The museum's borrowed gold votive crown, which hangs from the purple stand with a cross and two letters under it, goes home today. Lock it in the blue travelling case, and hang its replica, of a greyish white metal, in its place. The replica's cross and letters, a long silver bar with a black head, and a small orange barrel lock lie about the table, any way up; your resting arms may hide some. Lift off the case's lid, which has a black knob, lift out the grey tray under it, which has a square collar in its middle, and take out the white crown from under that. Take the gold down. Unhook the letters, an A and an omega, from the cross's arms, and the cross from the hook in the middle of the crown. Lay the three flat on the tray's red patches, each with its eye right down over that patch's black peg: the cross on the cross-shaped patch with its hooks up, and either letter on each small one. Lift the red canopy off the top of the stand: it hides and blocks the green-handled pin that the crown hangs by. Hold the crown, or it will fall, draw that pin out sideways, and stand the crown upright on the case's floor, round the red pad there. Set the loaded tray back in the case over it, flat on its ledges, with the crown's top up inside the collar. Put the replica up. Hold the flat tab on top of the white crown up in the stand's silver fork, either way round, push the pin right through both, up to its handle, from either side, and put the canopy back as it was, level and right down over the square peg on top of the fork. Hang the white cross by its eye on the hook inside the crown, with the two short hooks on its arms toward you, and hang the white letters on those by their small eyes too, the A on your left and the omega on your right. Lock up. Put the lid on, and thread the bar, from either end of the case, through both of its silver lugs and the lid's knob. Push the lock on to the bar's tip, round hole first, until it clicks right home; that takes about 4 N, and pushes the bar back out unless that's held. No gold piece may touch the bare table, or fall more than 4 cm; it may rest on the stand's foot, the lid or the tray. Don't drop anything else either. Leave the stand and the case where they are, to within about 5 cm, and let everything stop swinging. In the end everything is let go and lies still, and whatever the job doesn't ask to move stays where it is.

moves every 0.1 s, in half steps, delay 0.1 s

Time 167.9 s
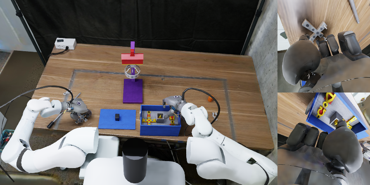C554 R541786422465594502497501400052e624738326 L424821431499600500563500578031e387735339

L500508500
L500508500
L500508500
L500510500
L500510500
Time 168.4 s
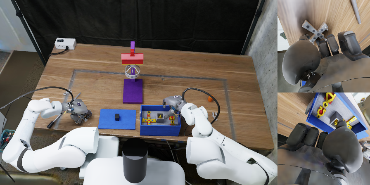C554 R541786422465594502497501400052e624738326 L424823431500600500562500578031e388736339

L500508500
L500500500
hold
hold
hold
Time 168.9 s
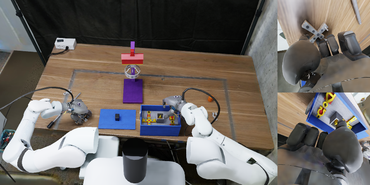C554 R541786422465594502497501400052e624738326 L424824432500600500562500578030e388736339

L500502500500500500490
L500504500500500500490
L500502500500500500477
L501500502500500500482
L501500502502500499488
